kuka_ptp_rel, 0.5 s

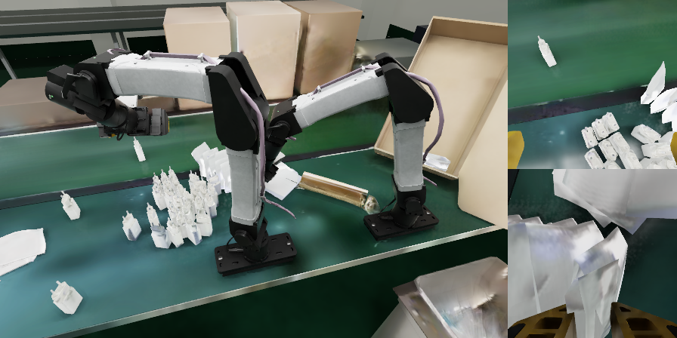R joints 66 110 79 -40 11 115, 200 172 84, 30 23 -93, -72 -59 -37, 19. L joints 60 90 88 -69 45 63, 265 442 263, 72 -14 -68, -18 -98 1, 94. Camera -361 305 613, 74 -19 -65, -24 -97 0

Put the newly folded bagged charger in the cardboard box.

R: PTP_REL {A1 -0.01, A2 0.12, A3 0.34, A4 -0.31, A5 0.00, A6 -0.04}
R: GRIP(0.0)
